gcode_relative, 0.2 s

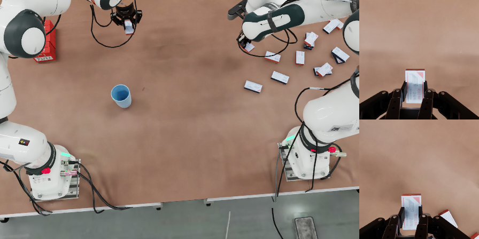R 442 -335 118, 2 -1 -100, 58 -81 2, 30. L 582 184 111, 1 4 -100, 7 -100 -4, 35. Camera -277 4 1184, 34 -2 -94, -8 -100 -1

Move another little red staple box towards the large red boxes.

T1 G91 G1 X2.2 Y21.6 Z0.1 A0.0 B0.1 C-1.7 S0.0
T2 G91 G1 X5.7 Y19.0 Z0.7 A-0.2 B0.1 C0.0 S0.0
